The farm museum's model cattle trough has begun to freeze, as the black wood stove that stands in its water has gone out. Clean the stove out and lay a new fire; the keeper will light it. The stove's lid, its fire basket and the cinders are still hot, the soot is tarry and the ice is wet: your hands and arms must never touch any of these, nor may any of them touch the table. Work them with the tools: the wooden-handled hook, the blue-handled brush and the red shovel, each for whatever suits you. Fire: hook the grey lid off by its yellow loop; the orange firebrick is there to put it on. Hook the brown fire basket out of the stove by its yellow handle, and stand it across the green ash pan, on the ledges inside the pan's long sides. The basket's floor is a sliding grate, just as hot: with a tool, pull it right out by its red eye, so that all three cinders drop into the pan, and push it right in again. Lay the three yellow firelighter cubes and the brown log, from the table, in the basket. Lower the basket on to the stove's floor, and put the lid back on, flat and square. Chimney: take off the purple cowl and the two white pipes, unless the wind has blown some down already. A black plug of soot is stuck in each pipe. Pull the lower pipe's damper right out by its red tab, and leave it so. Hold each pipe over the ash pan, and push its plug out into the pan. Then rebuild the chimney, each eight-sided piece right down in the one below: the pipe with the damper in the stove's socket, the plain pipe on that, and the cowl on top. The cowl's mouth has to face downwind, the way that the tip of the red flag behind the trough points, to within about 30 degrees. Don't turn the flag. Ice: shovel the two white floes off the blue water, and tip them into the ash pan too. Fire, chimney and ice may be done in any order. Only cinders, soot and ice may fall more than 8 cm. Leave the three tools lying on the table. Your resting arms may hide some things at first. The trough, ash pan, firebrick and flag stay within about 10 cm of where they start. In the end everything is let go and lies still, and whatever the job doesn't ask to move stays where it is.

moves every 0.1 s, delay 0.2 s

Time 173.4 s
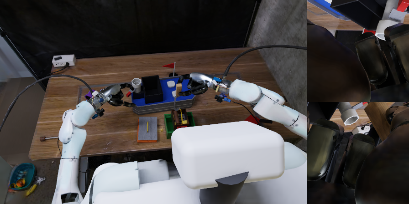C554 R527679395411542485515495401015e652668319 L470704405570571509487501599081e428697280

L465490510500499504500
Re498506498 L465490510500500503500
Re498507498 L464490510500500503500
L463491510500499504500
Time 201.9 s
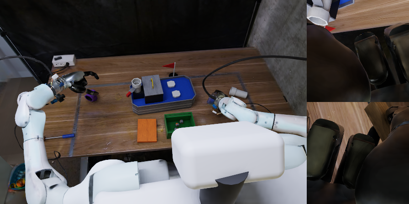C554 R591746416537592513540497408014e650661332 L430695414561579509485500599082e414682294

R505518496
R505516497500500498490
R504512498
R502510497
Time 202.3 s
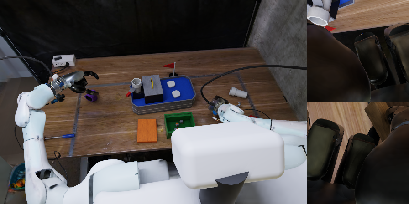C554 R593752415540591514540496408014e650664332 L430695414561579509485500599082e414682294

R501509498
R500509499e497509496
R501509499e497509496
R501509499
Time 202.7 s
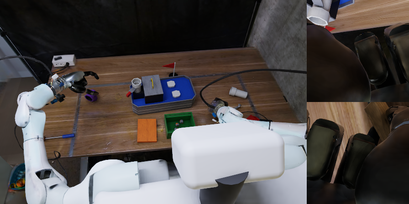C554 R593755414540591513540496408014e649666331 L430695414561579509485500599082e414682294

R501506500
R501502501
hold
hold
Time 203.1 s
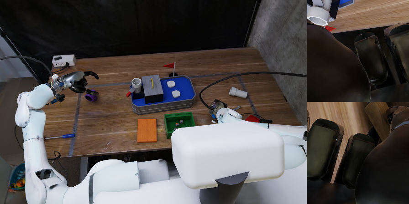C554 R593757414540591513540496408014e648668330 L430695414561579509485500599082e414682294

hold
R501500500500500499515
R501500500500500499515
R500500500500500500510
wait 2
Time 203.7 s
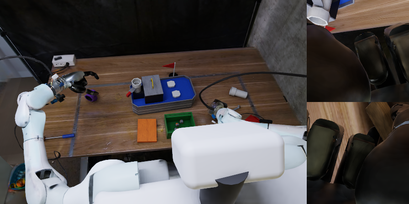C554 R593757414540590513540496408024e648668331 L430695414561579509485500599082e414682294

hold
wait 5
R498489500500501500523
R495477499500501500523
R500472504502504505511
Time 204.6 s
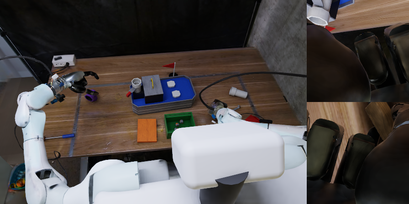C554 R593757413541591512539495408036e649667330 L430695414561579509485500599082e414682294

R509473509503507509500
R521478510504510511508
R525483509505512513508
R529487504505512513500
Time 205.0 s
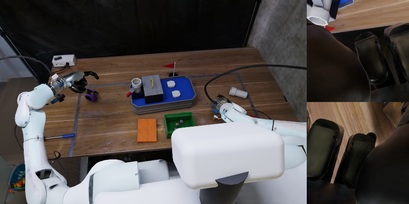C554 R596746416528595512528504404051e652659328 L430695414561579509485500599082e414682294

R529489502504512513500
R530490499504512513500
R531491496504514516500e507501452
R538493490504517519500e508514435
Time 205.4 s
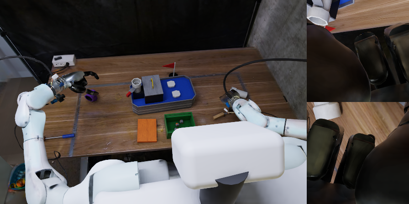C554 R603741419516598515516512402052e655654323 L430695414561579509485500599082e414682294

R545490488504519522500e506527420
R557489484505523524500e503532410
R570490481505525523500e500529408
R575493477504525521500e496523415
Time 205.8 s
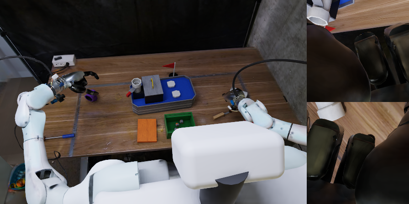C554 R605739419498598518503518402052e656659308 L430695414561579509485500599082e414682294

R562499476503521517500
R538500480503515515500
R528498483503513514500
R527498483504514514500
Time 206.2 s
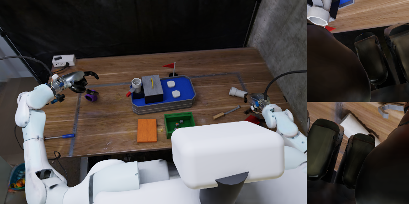C554 R628736411477593528469520407052e653668281 L430695414561579509485500599082e414682294

R526498483504513515500
R524500481504513515500
R526500481504514514500
R523503478503513514500
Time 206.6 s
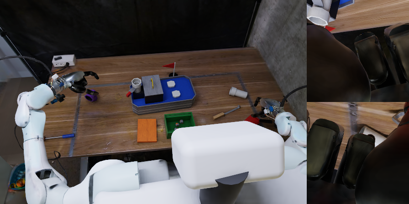C554 R636735406465586537451518414052e647673269 L430695414561579509485500599082e414682294

R521502477504513514500
R519504478504512513500
R515505480503510511500
R512504483502508509500
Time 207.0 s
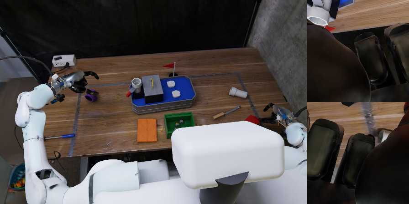C554 R643735398456576549435510425052e640676258 L430695414561579509485500599082e414682294

R507502490501505505500
R505502492501504504500
R503502492501504505500
R503503491501504505500
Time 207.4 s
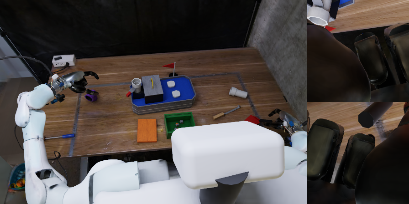C554 R646736393454570554428506431052e634677253 L430695414561579509485500599082e414682294

R503503492501504504500
R504503492501504504500
R503502492501504504500
R503502493501503504500
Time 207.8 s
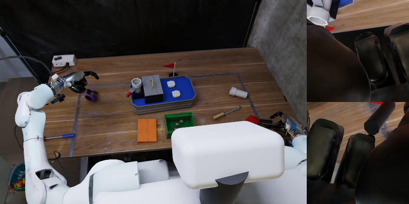C554 R647737390452567557424502435052e631678250 L430695414561579509485500599082e414682294

R501501496
R501501498
hold
hold
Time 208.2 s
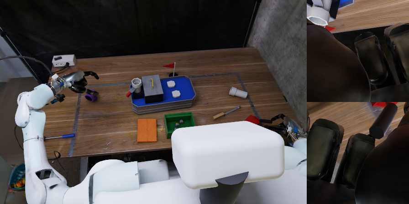C554 R648738389452565559423500437052e629678249 L430695414561579509485500599082e414682294

R502505506500500500487
R503508512500499500487
R501507515501498500495
R499505514
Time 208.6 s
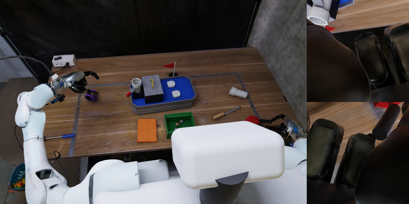C554 R649740391451565559423500437042e630680251 L430695414561579509485500599082e414682294

R498505510
R496505508
R495505507
R495505506
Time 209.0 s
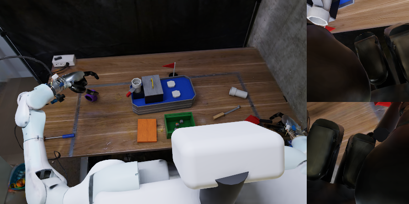C554 R649742394451564559423500436042e631682254 L430695414561579509485500599082e414682294

R495505506
R496504506
R497502504500500499460
R499500502500500499460
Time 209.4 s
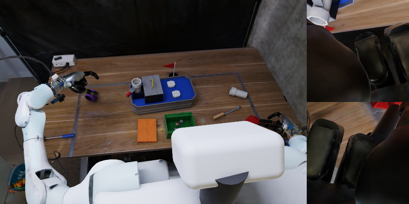C554 R648744396451564559423500436042e631683255 L430695414561579509485500599082e414682294

R498500501500499500488
R498500501500499500488
R498500501500499500488
hold
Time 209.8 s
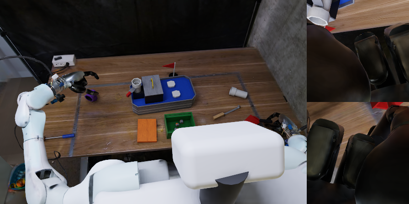C554 R648744396451564559423501436015e631683256 L430695414561579509485500599082e414682294

hold
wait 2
R486488507
R472475514500499500490
R462468520500493498490
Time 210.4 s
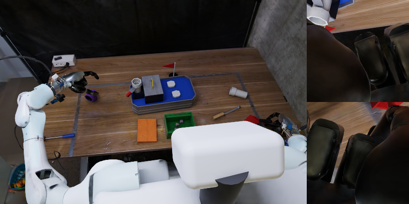C554 R645742397451565558423500436015e633683257 L430695414561579509485500599082e414682294

R462469521500489497490
R467474519500488496490
R471478517500488496490
R473480516500489496490
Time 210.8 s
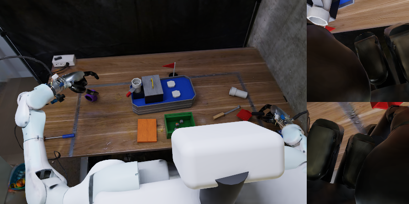C554 R631732404446567550433501426015e637682262 L430695414561579509485500599082e414682294

R473480517500489496490
R471480517500489496490
R471481517500489496490
R470483517500488496490
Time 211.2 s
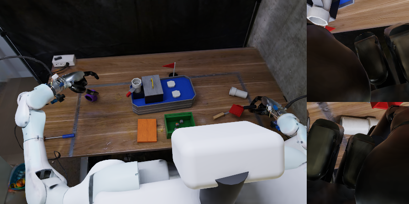C554 R621726409443570542443503418015e642680269 L430695414561579509485500599082e414682294

R470484518499488497490
R470485518499488497490
R470485519500489496490
R469486518500489496490
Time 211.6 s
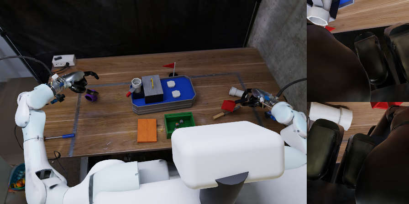C554 R609720415440574530458503409015e648678280 L430695414561579509485500599082e414682294

R469487518500489497490
R470487518500489497490
R469488519500489496490
R469488519500489496490
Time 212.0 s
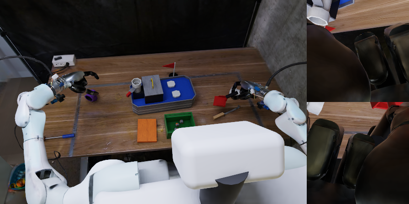C554 R596716422439577519474503404015e652674296 L430695414561579509485500599082e414682294

R469489519499489497490
R469490519499489496490
R470490520500488496490
R470491521501488496490
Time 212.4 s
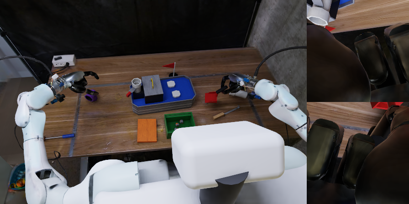C554 R585713427440580509487502401015e653669309 L430695414561579509485500599082e414682294

R471492522500489496490
R470492521500489496490e487505540
R469491523501489497490e482515539
R467491522501491499490
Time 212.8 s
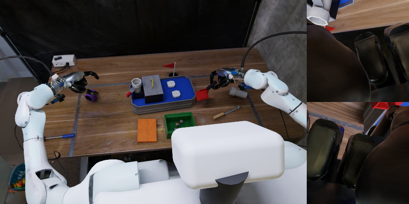C554 R572713434445584496506500400015e650666326 L430695414561579509485500599082e414682294

R472493519501493499490
R477494516501494499490
R486496510501497500490
R489497508
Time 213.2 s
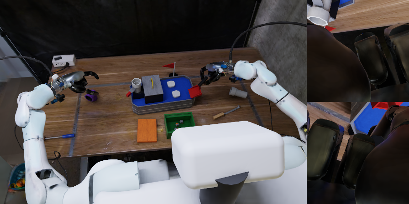C554 R563712440448585491515499401015e645669335 L430695414561579509485500599082e414682294

R490501507
R489502505
R491501504500499500490
R492500505
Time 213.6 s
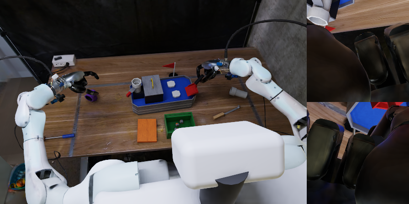C554 R559712442448585491516500401015e642671340 L430695414561579509485500599082e414682294

R492500505
R492501504
R493501504
R496500503
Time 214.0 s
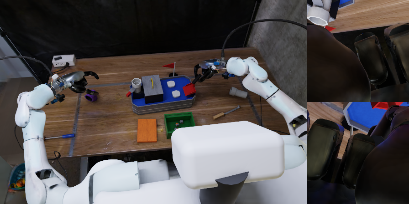C554 R557713444448585491516500401015e640672341 L430695414561579509485500599082e414682294

R497499502
hold
hold
hold
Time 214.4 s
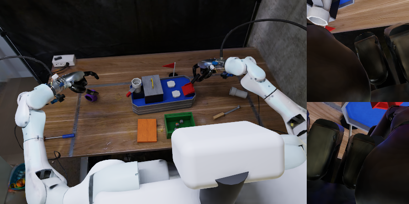C554 R556713444448585491516500401015e639673342 L430695414561579509485500599082e414682294

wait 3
R501509500500500502490
R502518500500500504490
R502522499498501506490
R500520498497501508490
R493515498498500510490
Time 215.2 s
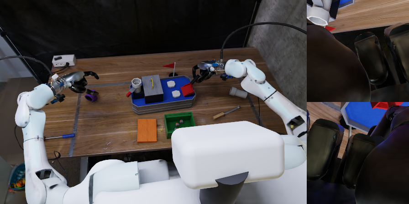C554 R556719445442581491516500401015e639675340 L430695414561579509485500599082e414682294

R489513497498500511490
R482510495498500509490
R478507495498500506490
R473503494499500503490
